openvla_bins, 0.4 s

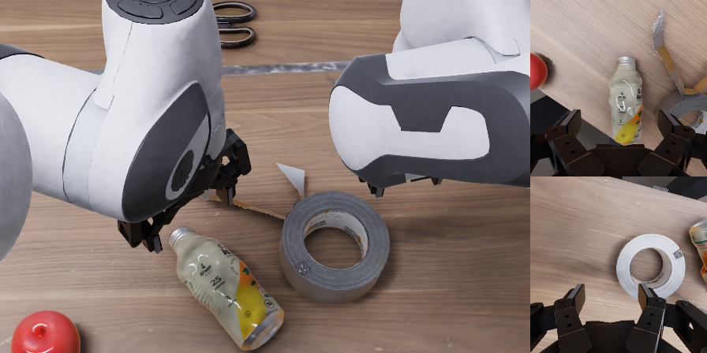R 157 1 847, 0 53 85, -97 20 -12, 59. L -80 46 816, -1 53 85, 78 -52 34, 85. Camera 886, 0 -53 -85

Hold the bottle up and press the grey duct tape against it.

128 128 128 128 128 128 178 128 128 128 128 128 128 254
